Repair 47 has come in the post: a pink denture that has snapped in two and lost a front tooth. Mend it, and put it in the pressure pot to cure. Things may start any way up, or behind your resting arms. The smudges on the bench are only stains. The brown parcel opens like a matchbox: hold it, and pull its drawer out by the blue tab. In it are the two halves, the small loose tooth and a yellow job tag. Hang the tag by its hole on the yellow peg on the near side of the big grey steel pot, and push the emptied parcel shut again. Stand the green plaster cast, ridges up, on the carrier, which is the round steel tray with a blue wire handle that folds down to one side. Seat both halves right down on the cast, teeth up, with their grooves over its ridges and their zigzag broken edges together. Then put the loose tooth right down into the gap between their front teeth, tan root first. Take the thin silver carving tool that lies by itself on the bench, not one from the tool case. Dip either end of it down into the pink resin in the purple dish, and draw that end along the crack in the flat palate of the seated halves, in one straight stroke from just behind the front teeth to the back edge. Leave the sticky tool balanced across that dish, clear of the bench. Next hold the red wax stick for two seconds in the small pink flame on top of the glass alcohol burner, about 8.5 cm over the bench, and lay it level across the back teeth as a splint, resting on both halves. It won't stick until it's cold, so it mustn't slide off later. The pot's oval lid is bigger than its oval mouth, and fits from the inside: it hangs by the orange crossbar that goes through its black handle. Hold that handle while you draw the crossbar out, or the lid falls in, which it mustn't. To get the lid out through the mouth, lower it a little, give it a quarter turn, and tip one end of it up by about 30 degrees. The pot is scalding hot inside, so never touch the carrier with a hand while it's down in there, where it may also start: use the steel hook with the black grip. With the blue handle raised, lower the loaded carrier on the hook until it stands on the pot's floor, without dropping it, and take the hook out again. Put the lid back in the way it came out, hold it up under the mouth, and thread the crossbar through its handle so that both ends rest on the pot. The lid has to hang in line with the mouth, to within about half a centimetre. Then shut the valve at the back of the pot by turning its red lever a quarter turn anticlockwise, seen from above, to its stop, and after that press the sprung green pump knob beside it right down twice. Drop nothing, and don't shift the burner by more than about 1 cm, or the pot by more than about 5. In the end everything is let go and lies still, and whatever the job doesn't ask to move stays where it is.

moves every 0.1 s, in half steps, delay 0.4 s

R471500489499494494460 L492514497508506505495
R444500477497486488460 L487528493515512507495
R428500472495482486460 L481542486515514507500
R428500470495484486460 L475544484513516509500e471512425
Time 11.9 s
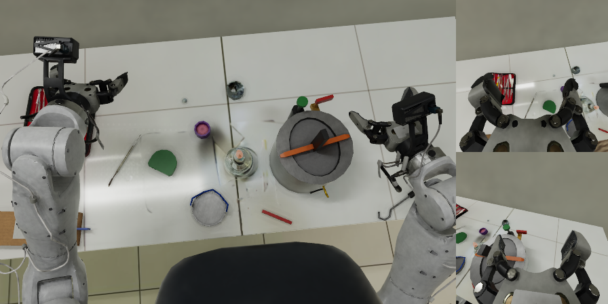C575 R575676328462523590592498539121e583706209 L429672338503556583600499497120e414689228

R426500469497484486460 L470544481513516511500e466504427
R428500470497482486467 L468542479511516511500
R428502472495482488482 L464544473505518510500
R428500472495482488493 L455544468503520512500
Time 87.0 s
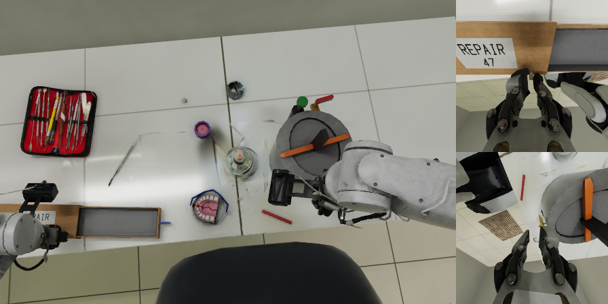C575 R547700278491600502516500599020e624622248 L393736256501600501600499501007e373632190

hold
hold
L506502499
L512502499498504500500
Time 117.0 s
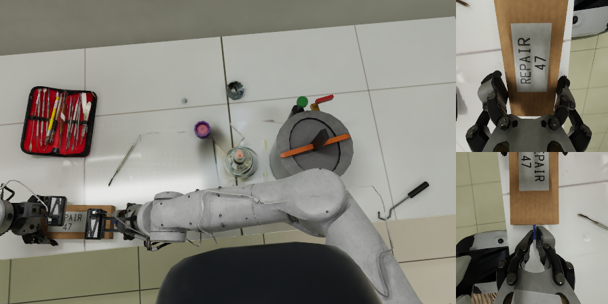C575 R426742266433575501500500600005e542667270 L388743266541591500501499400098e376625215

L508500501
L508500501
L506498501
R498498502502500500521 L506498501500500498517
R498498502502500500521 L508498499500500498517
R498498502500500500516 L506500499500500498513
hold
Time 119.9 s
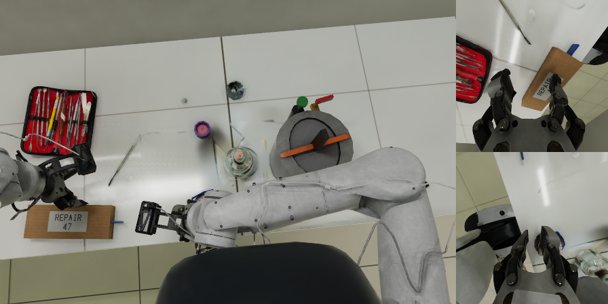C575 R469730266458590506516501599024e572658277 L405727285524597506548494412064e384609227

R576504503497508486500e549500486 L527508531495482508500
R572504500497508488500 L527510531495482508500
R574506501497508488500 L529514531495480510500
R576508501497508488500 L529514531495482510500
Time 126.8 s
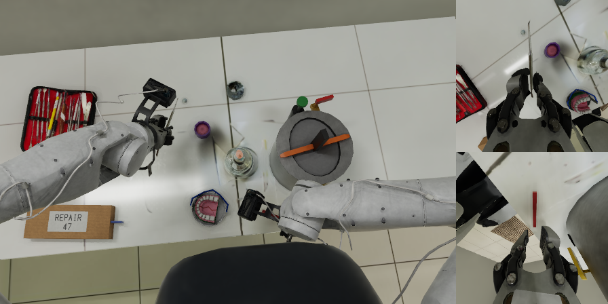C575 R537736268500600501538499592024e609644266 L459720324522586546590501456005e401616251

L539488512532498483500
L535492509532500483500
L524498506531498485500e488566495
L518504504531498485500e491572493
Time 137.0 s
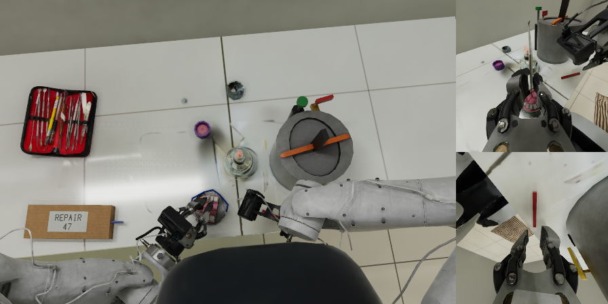C575 R537736268500600501538499592024e609644266 L488720278562511578578500438005e390660233

L516498497
L516500497
L510500499
L506500499
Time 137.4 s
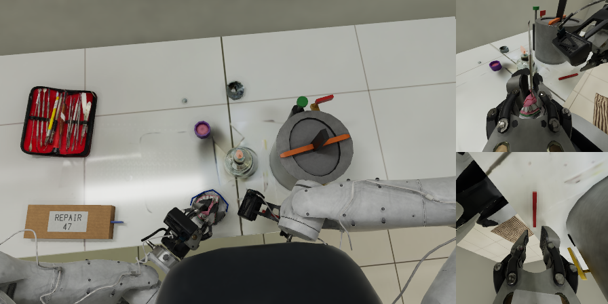C575 R537736268500600501538499592024e609644266 L491720277562511578578499438005e391662232

hold
hold
L502470502
L504440504500502502500
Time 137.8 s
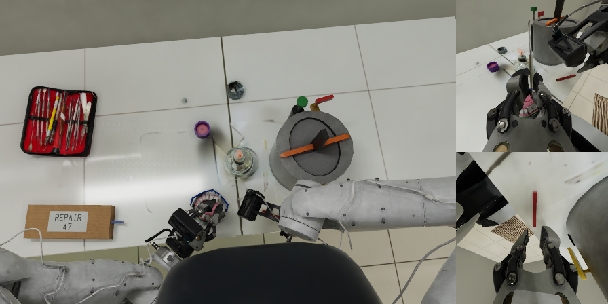C575 R537736268500600501538499592024e609644266 L493720277562511577578499437005e392663233

L497442530489504509500
L493460554478504518500e473424508
L490468567476504522500e477424506
L492468570478504520500
L490472571478504520500
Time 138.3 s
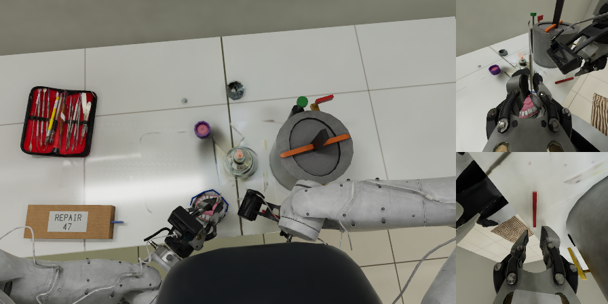C575 R537736268500600501538499592024e609644266 L494714278563515577578499437005e390659234

L490474571478504520500
L490480569478504522500
L490488567478504524500
L492494564478504524500
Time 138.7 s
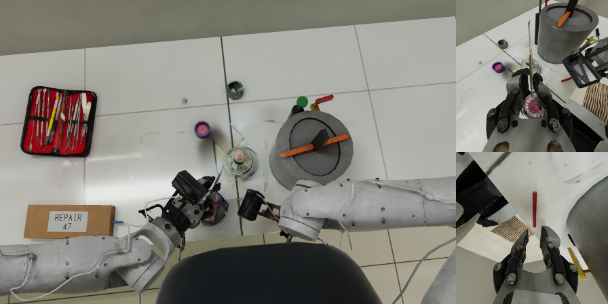C575 R537736268500600501538499592024e609644266 L492711289561540569576498435005e387644237

L490500563480504522500e529474535
L491508559480502522500e535482537
L489516557476500524500
L491520553476502526500
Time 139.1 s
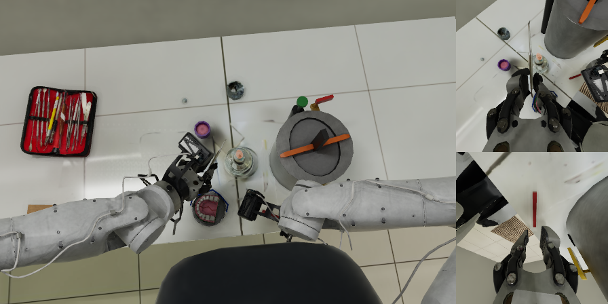C575 R537736268500600501538499592024e609644266 L489711300554562557574497433005e389634242

L489520555478502524500
L488528549478502524500
L488532549478502526500
L488536547478500526500
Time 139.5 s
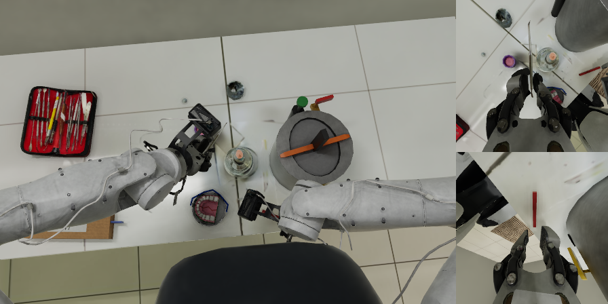C575 R537736268500600501538499592024e609644266 L487715310542580542574497432005e397629250

L486538545478500526500e579522539
L490526527487500515500e546522522
L496522524489500513500
L492526523484500517500
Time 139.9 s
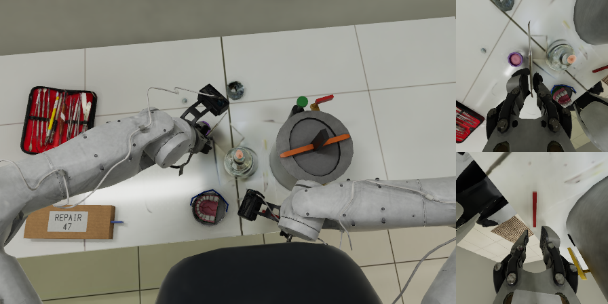C575 R537736268500600501538499592024e609644266 L485721318527593526573498431005e410628259

L496526526487500515500
L494518518493500509500
L495514514493500507500
L495516512491500509500
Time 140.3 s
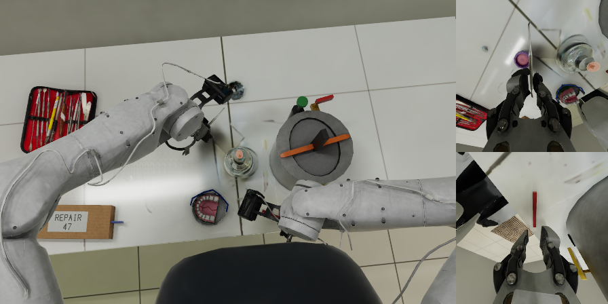C575 R537736268500600501538499592024e609644266 L482726324515598514572499431005e421631264

L495516512493500509500
L497514510493500507500
L495512510493500505500
L495514510493498505500
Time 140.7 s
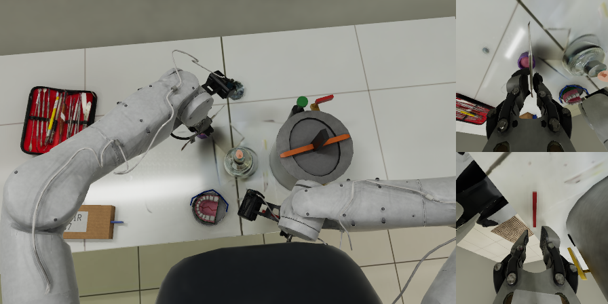C575 R537736268500600501538499592024e609644266 L481730327508599508572500431005e431634267

L495514510493498507500
L499510506495500506500
L500504502
hold
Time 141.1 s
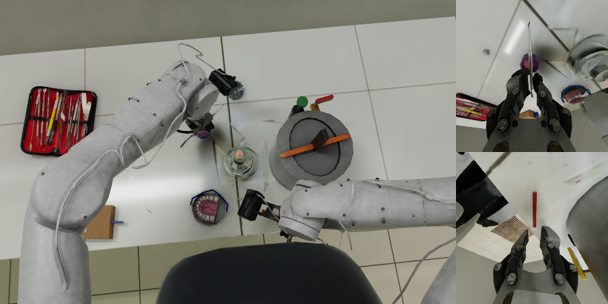C575 R537736268500600501538499592024e609644266 L481732329503600503572500430005e438637268

hold
hold
R500516500 L496518500
R500528500 L496530498
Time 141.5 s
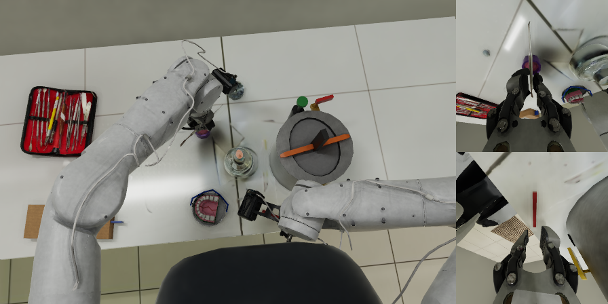C575 R537736268500600501538499592024e609644266 L481733330500600500572500431005e443640268

R504532498498500500500 L498532498
R502520498 L500518498
R502518500 L500510500
R500518500 L500506502
R502518498 L500508502
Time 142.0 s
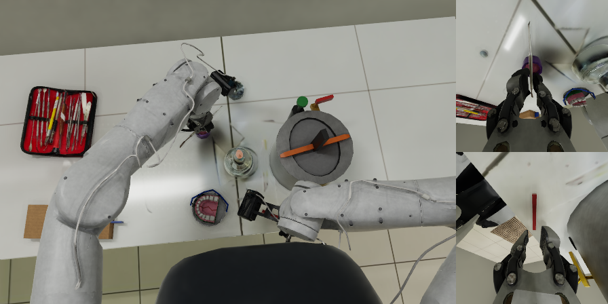C575 R536739268500600501538499592024e609645266 L480737330500600500572500431005e444642268

R502516498 L502508502
R500516498 L502508500
R500518498 L502506500
R500514500 L502504500
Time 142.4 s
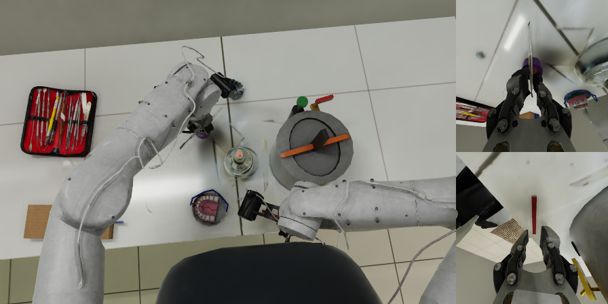C575 R537743268499600500539500592024e608647266 L479739330500600500572500431005e444643267

R502508500498498498495
R500502500498498498495
R502502500500500500490
R502502502500500500490
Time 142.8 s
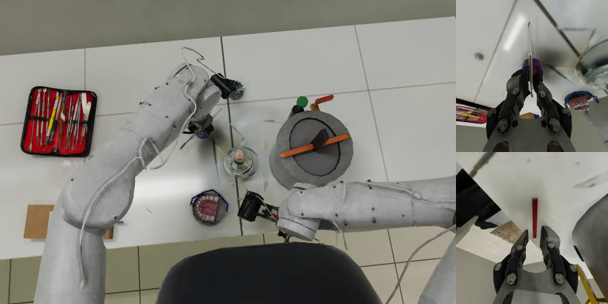C575 R537745268499600500538500592024e608648266 L480740330500600500572500431005e445644267

R502500500500500500492
R502500498500500500494
R500500498500500500495
R500500500500500500495
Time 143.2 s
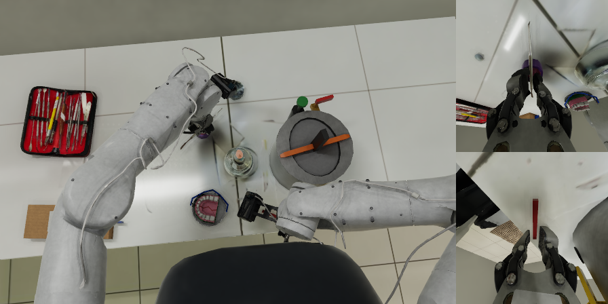C575 R537746268500600500538500593016e607648267 L480740330500600500572500431005e445644267

R500500500500500500495
R500500500500500500495
R500500500500500500495
R500500500500500500505
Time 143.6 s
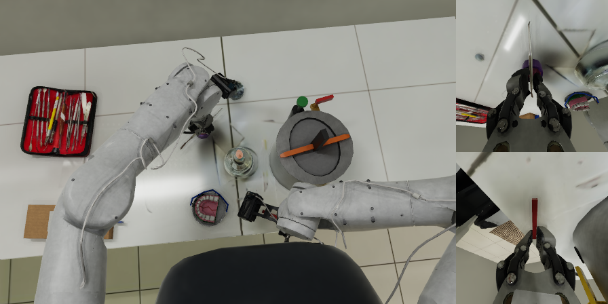C575 R537746268500600500538500593007e607648266 L480740330500600500572500431005e445644267

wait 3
L500502500500502500514
L500502500500502500511
L500500500500500500507
hold
L500496502
L500496502
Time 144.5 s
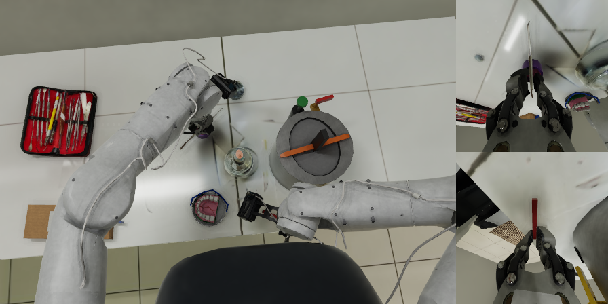C575 R537746268500600500538500593007e607648266 L480740330500600500572500430011e445644267

R498468502 L498472502
R497436506 L498446502500502498500
R486406521502506500500 L486420501503512494500
R477396530502508500500 L474408498505522492500
R470392540504510502500 L466406497507528491500
R468392543504510502500 L466408495509530489500
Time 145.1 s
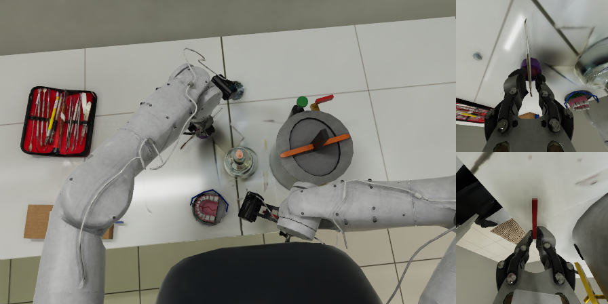C575 R537744267500600499538501593007e608647266 L480740329499600500572500430015e445644267

R459406557502514502500 L464412493509530489500
R450418570504518502500e456444526 L464412493507530489500e424460471
R449454572504520500500e447452529 L472422494507526491500e438472474
R454482570504518498500 L478432496507520491500
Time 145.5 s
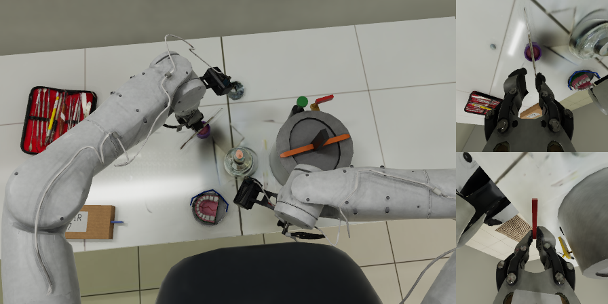C575 R533723272501600499544501590007e607638267 L475722328505600502559498419015e430630266

R458498563500520500500 L478438494505520490500
R473500536500512500500 L486458501505512494500
R473510536500510500500e463482515 L486458501504512496500
R464522545500514500500e450486518 L484450495505518494500
